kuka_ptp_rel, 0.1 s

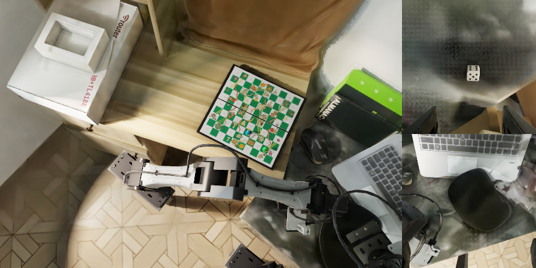R joints -32 67 88 -83 -7 -12, 211 -341 357, 46 -15 -87, -32 -95 0, 98. L joints -61 139 114 -66 -9 78, 246 -157 65, 13 11 -99, -65 76 0, 52. Camera 4 -3 1170, 20 16 -97, 62 -79 0

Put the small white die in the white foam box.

L: PTP_REL {A1 0.11, A2 0.50, A3 -0.64, A4 1.14, A5 0.04, A6 0.24}
L: GRIP(51.8)
